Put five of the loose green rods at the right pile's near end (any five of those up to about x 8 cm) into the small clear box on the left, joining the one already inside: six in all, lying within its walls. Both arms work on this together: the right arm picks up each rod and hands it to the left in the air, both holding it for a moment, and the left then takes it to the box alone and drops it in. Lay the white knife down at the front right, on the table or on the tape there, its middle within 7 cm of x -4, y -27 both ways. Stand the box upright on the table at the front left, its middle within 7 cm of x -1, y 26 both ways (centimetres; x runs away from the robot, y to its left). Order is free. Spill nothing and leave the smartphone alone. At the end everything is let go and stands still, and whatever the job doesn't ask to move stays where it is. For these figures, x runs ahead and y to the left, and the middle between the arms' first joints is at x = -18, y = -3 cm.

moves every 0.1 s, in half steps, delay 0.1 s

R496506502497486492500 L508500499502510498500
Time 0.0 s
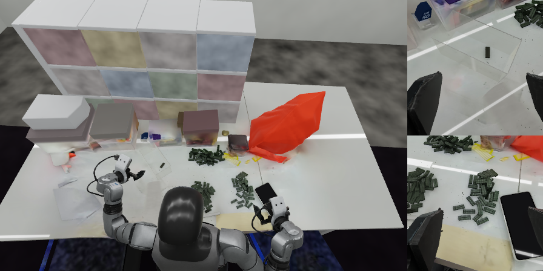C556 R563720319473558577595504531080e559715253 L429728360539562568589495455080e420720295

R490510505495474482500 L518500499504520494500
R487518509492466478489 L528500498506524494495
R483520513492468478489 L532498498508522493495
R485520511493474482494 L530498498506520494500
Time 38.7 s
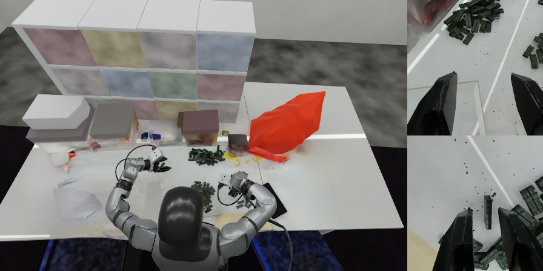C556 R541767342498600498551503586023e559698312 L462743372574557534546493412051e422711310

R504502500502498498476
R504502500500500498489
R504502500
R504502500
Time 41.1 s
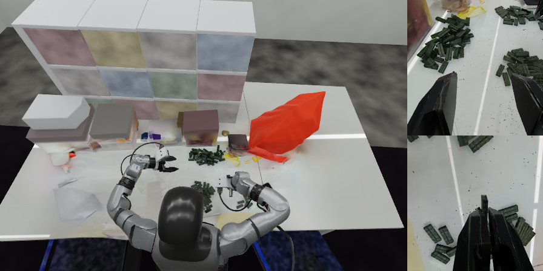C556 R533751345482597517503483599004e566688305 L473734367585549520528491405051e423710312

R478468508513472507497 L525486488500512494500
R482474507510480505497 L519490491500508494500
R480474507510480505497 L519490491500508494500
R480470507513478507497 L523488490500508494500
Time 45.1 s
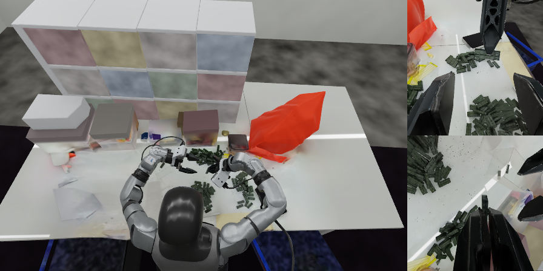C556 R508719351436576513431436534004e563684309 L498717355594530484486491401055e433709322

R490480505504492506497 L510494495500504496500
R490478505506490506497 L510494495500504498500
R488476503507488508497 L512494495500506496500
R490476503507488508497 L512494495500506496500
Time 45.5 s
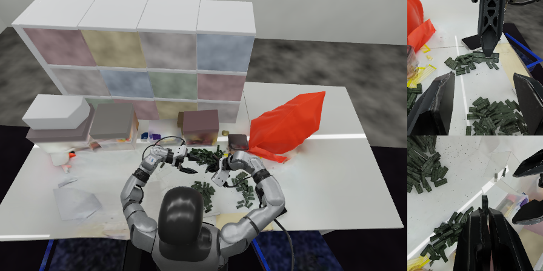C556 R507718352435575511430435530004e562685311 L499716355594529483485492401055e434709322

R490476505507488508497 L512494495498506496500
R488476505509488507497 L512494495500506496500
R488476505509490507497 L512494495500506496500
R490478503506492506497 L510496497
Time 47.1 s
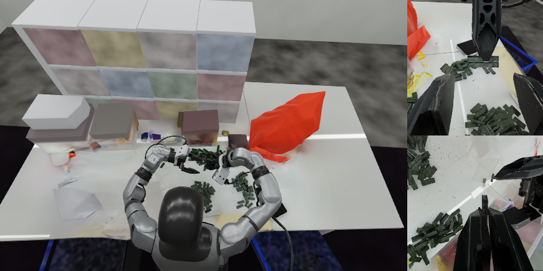C556 R505714353430571509431430520004e560685313 L501715354594526479480492402055e436709323

L512502497
L520502495
L524504494
L520504495
L520504495
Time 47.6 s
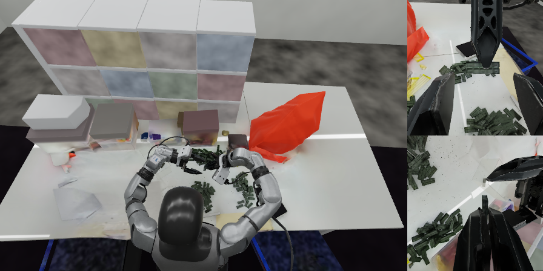C556 R505714353430571509431430520004e560685313 L504715353594526479480492402055e437710323

L512502497
L512502497
L512504497
L516506495
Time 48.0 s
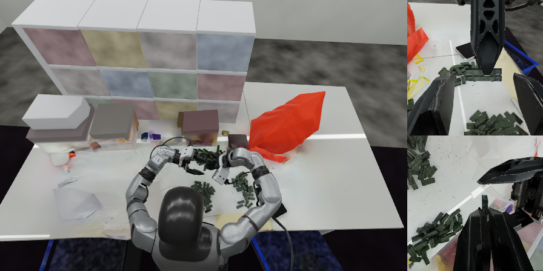C556 R505714353430571509431430520004e560685313 L507715353594526479480492402055e438710324

L510504495500500502460
L506502498500500502460
L502502500500500502460
L502500500500500500469
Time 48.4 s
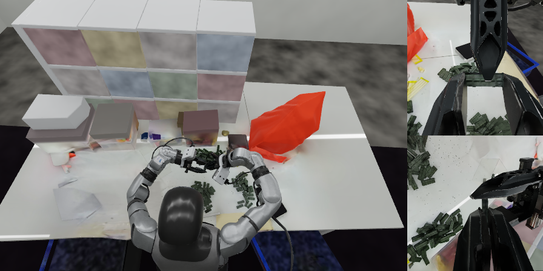C556 R505714352430571509431430520004e560685313 L508716352594526479480492402031e439710324

L500500498500500500469
L500500500500500500469
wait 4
R498500498500500500521
R500500500500500500521
R500500500500500500515
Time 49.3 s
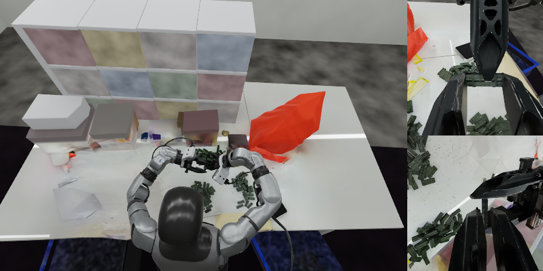C556 R505714353430571509431430520015e560685313 L508716352594527479480492402031e439710324

hold
hold
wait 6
L484516521498488504490e492500495
L433556573495456516490e469502482
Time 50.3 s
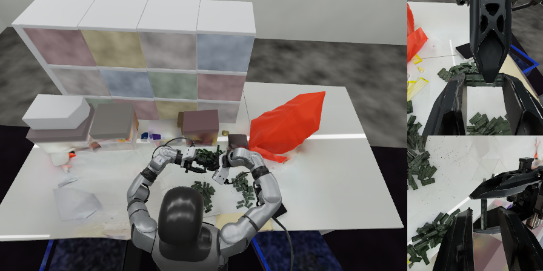C556 R505714353430571509431430520023e560685313 L508716353594527479481492402031e438710323

L353608627490418533490e441504464
L268642649490390549490e424498447
L327594599495422536490e449496464
L303584575497426540490e453490463
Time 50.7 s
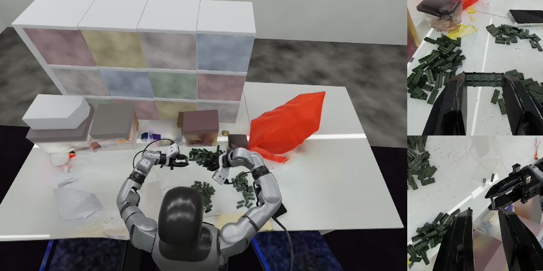C556 R505714353430571509431430520023e560685313 L482734372586546520529487405031e429710318

L289578551497428544490e457488463
L290570537497432542490e459486461
L387530516500466522490e478492480
L460506507501488508490
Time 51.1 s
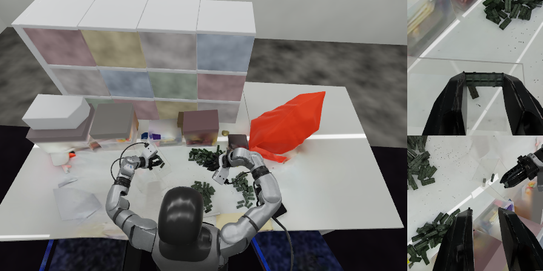C556 R505714353430571509431430520023e560685313 L450747379560564547564497423031e422709312

L484502501
L490502501
L492500501
L490502499
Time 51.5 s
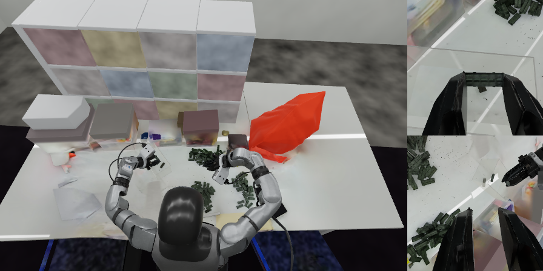C556 R505714353430571509431430520023e560685313 L448747380558565549566497425031e422708311

L494500498
L496500500
hold
hold
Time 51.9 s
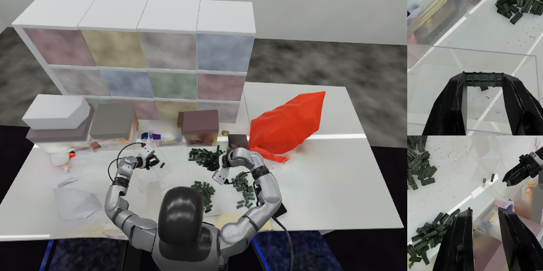C556 R505714353430571509431430520023e560685313 L447747380557565550567498426031e421708311

R502504500500502498500e500500500
R506512502498506496500e504502498
R514526501493512492500e506502494
R524542502487520487500e509504489
R532558502483526481500e513506487
R540570499480532477500e515508483
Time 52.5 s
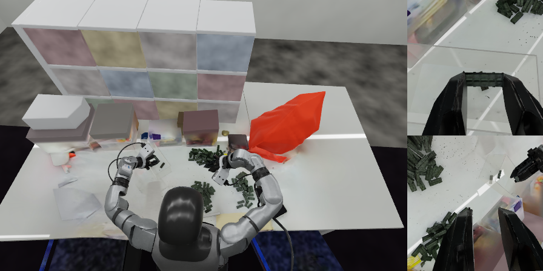C556 R507718353434574510430434528023e561685312 L447747380557566550567498426031e421708311

R550580494478536474500e516508479
R557584488476538472500e518508477
R563588479476540470500e518508477
R570588473475542466500e518506473
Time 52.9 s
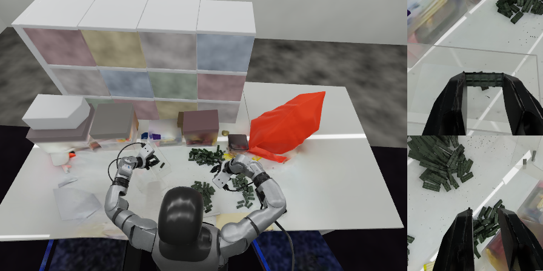C556 R514730351447584512431449551023e564686308 L447747380557566550567498426031e421708311

R576586464477542464500e518504473
R577582456477542464500e518504471
R580576448479540463500e518504471
R578568444479538465500e516502471
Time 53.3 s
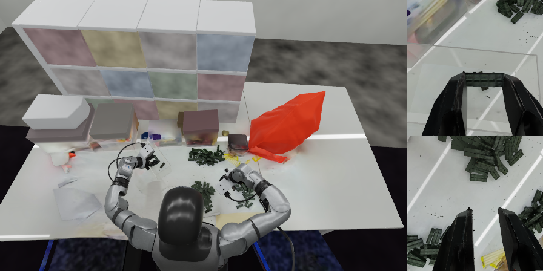C556 R526744345467594510439471574023e567687303 L447747380557566550567498426031e421708311

R576560442481536465500e514500473
R570550441484532467500e512500475
R566542441486528469500e510498475
R558532446488524473500e508498477
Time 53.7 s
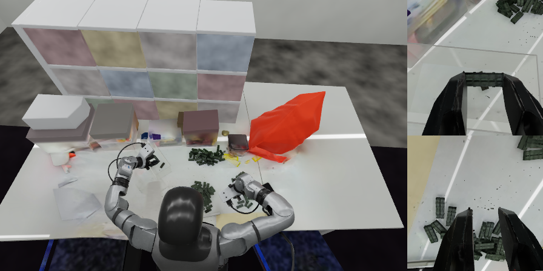C556 R537753335486599504453490587023e569687299 L447747380557566550567498426031e421708311

R549526452490520477500e507498481
R539518461493514482500e505498486
R528512472495508486500e503498490
R519508483497504492500e504500494
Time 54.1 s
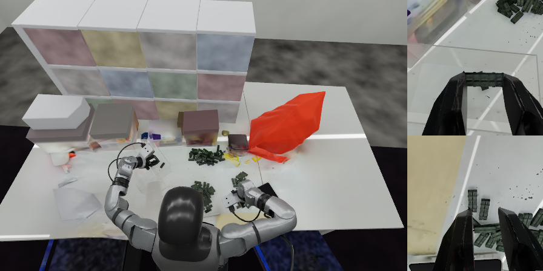C556 R544757329497600499463499593023e570687297 L447747380557566550567498426031e421708311

R511508489
R509506491
R508504493
R508504495
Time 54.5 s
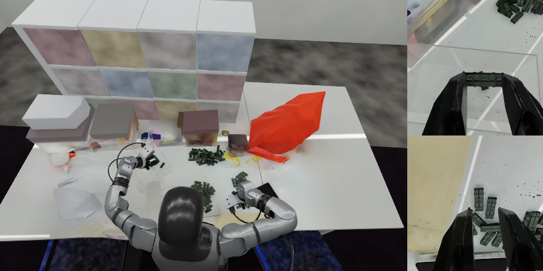C556 R545757328498600499464501593023e570687296 L447747380557566550567498426031e421708311

R508504495
R508504497
R504502498
R502502498
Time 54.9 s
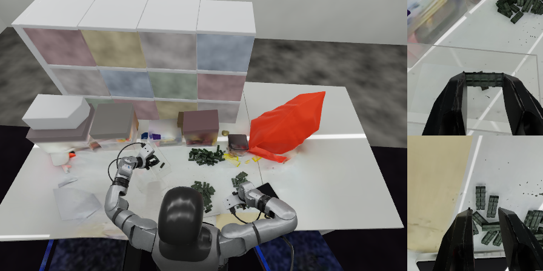C556 R546757327499600499464501593023e570687296 L447747380557566550567498426031e421708311

hold
hold
R498512496 L500502500
R496524496
R494532496 L500504500
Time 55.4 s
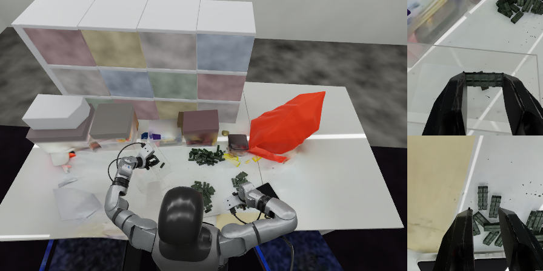C556 R546759326500600498464502593023e570687296 L446747380557566550567498426031e421708311

R494534500 L502506498
R498534502 L500510498
R500524502 L500510498
R500520502 L500512500
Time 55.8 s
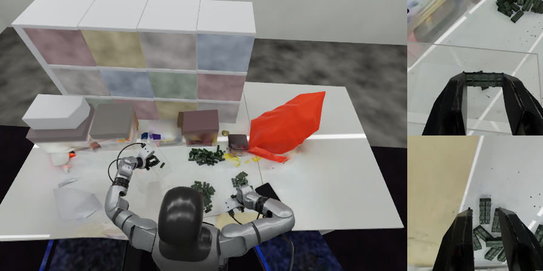C556 R545764326500600498463502593023e570691297 L447748380557565550567498426031e422709311

R500520502 L500516498
R498520502 L500518498
R500516502 L500518498
R502508496 L500516500
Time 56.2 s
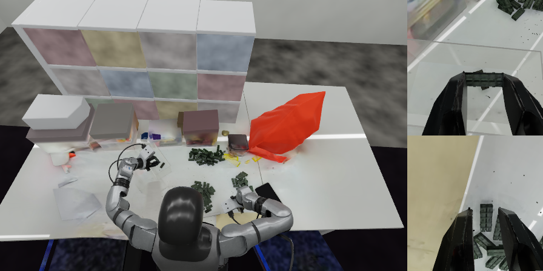C556 R545767326500600498464502593023e569693298 L447750380557565550567498426031e422710311

R505504486 L498516500
R509502491 L498514498
R514502499 L498510498
R508504503 L500506498
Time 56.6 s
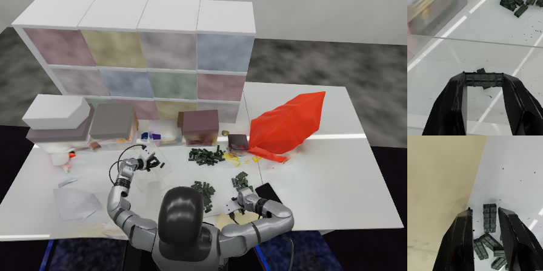C556 R546768325500600498464502593023e570693297 L446752380557565550567498426031e423710312

R508504503 L500506498
R504504500500500500476 L502504498500500500515
R502502500500500500476 L502504498500500500515
R500502500500500500489 L502502498500500500513
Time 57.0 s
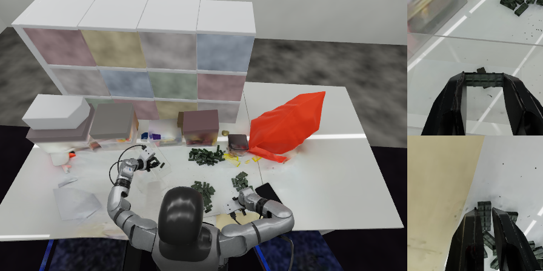C556 R547768325500600499463501593011e570692297 L446752380557566550567498426038e423711311

R502502498500500500490
R502502498500500500490
hold
hold
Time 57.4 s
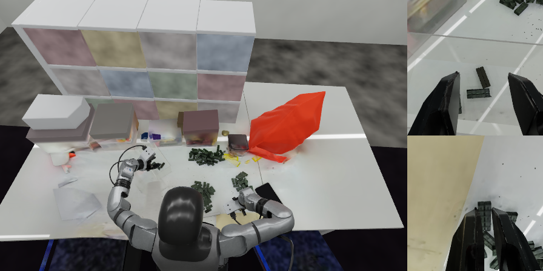C556 R547768325499600499463501593011e570692297 L447753380557566550567499426045e423711311

R496488502500498502490 L510492493500504498500
R490474505502494504490 L521484488500508496500
R473450514509484513490 L541468479499520490500
R456434523514474525490 L554454472499530484500
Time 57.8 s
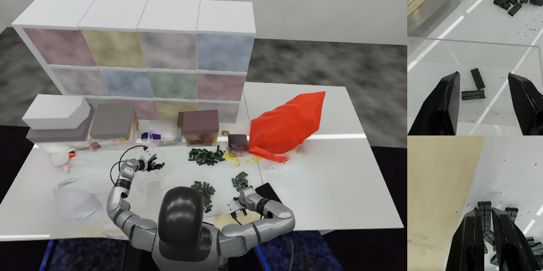C556 R547766325499600500461500592011e570691296 L449752378559565547564498423045e422711311

R440420528516470531490 L565444463499536480505
R428416531516468533490 L575436460498538478505
R422412534518466533490 L579434458498538478505
R424412534516466531490 L581432458498538478500
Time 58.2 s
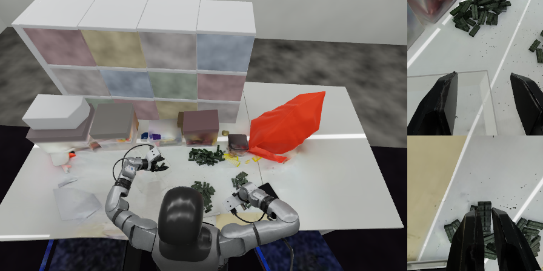C556 R539754330483598508448485584011e571685294 L461743372574559532546490412050e422709311

R424410534516466531490 L579434456498540478500
R424410536516468531490 L579434456498540478500
R429410537516470531490 L581438454496540478500
R424410536518468531490 L581438452496540478500
